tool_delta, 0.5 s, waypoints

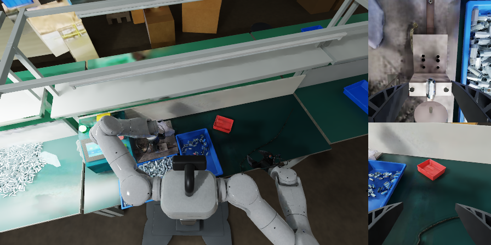R 421 1093 423, -32 56 76, 93 1 38, 80. L -213 1217 543, 1 100 0, 26 0 -97, 68. Camera 1314, -1 85 52, 100 1 0

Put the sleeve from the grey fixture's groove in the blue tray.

L499500486500500568471
